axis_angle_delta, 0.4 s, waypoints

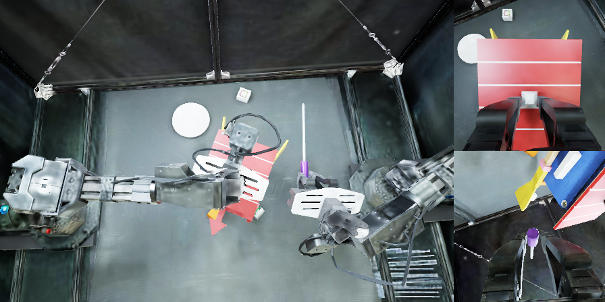R 7 -182 277, 66 20 -73, 3 96 29, 17. L 29 -26 262, 40 -19 -89, -42 -91 1, 20. Camera -160 -4 981, 32 -1 -95, -7 -100 -1

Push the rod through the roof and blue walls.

right position: 0.0 0.0 0.0; rotation: 0.41 0.67 0.62 0.2; gripper: 0.0
left position: 0.1 0.1 -0.5; rotation: -0.09 -0.95 -0.29 0.5; gripper: 0.0
